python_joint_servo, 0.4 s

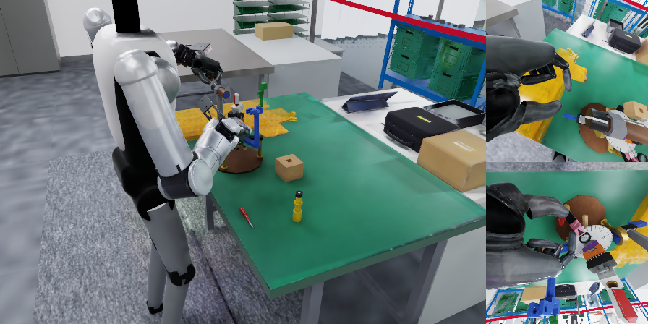R joints -16 -19 45 -103 25 20 19, 318 -33 151, -7 57 -82, 94 32 14, 28, tips 70 132 66, 40 132 143, 26 99 68, 2 107 72, -20 113 68. L joints -21 46 -24 -106 15 -22 22, 398 245 249, 0 -72 -70, -97 18 -18, 22, tips 49 -126 85, 7 -126 145, -8 -97 68, -29 -99 69, -49 -97 67. Camera -161 -1176 768, 38 77 -51, 90 -44 0
right.servo_j([-0.280, -0.324, 0.779, -1.790, 0.443, 0.346, 0.331])
right.gripper.move(0.028)
right.move_thumb(0.070, 0.132, 0.066)
right.move_index(0.040, 0.132, 0.143)
right.move_middle(0.026, 0.099, 0.068)
right.move_ring(0.002, 0.107, 0.072)
right.move_little(-0.020, 0.113, 0.068)
left.servo_j([-0.362, 0.811, -0.413, -1.847, 0.270, -0.388, 0.383])
left.gripper.move(0.022)
left.move_thumb(0.049, -0.126, 0.085)
left.move_index(0.007, -0.126, 0.145)
left.move_middle(-0.008, -0.097, 0.068)
left.move_ring(-0.029, -0.099, 0.069)
left.move_little(-0.049, -0.097, 0.067)

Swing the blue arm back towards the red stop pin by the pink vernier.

right.servo_j([-0.285, -0.401, 0.736, -1.775, 0.416, 0.356, 0.265])
right.gripper.move(0.039)
right.move_thumb(0.073, 0.131, 0.068)
right.move_index(0.040, 0.134, 0.144)
right.move_ring(0.002, 0.107, 0.071)
left.gripper.move(0.025)
left.move_thumb(0.048, -0.126, 0.085)
left.move_index(0.007, -0.126, 0.144)
